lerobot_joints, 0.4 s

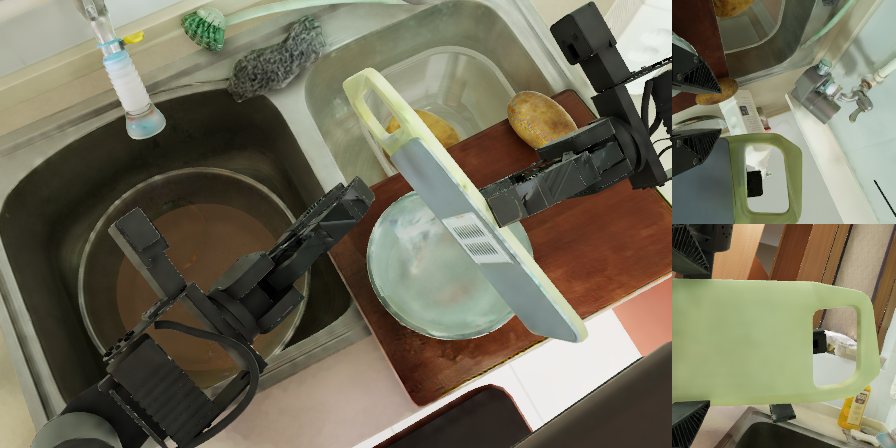R joints 4 -71 17 -111 -103 47 51, 284 -124 430, 0 100 2, 30 2 -95, 104. L joints 1 29 -21 -120 92 44 5, 362 -63 386, 37 -91 -17, -34 -31 89, 35. Camera 163 53 1015, 27 -14 -95, -45 -89 0
{"right_j1.pos": 4.1, "right_j2.pos": -70.8, "right_j3.pos": 16.9, "right_j4.pos": -110.9, "right_j5.pos": -102.8, "right_j6.pos": 46.9, "right_j7.pos": 51.1, "right_grip.pos": 96, "left_j1.pos": 1.1, "left_j2.pos": 28.9, "left_j3.pos": -20.7, "left_j4.pos": -120.2, "left_j5.pos": 92.2, "left_j6.pos": 44.0, "left_j7.pos": 4.8, "left_grip.pos": 32}

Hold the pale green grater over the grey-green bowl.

{"right_j1.pos": 4.1, "right_j2.pos": -70.8, "right_j3.pos": 16.9, "right_j4.pos": -110.9, "right_j5.pos": -102.8, "right_j6.pos": 46.9, "right_j7.pos": 51.1, "right_grip.pos": 58, "left_j1.pos": 0.1, "left_j2.pos": 23.9, "left_j3.pos": -21.1, "left_j4.pos": -110.8, "left_j5.pos": 87.4, "left_j6.pos": 38.8, "left_j7.pos": -15.6, "left_grip.pos": 33}
